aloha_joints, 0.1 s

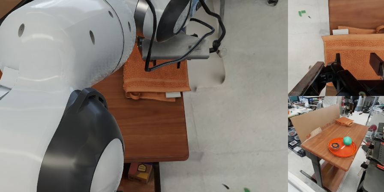R joints -6 36 -14 -92 9 127 -26, 656 -221 117, -1 -1 -100, -5 100 -1, 55. Camera 107 -181 884, 51 2 -86, 3 -100 0
[-0.113, 0.631, -0.248, -1.602, 0.158, 2.217, -0.460, 0.61]

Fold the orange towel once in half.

[-0.135, 0.678, -0.232, -1.525, 0.177, 2.185, -0.480, 0.62]
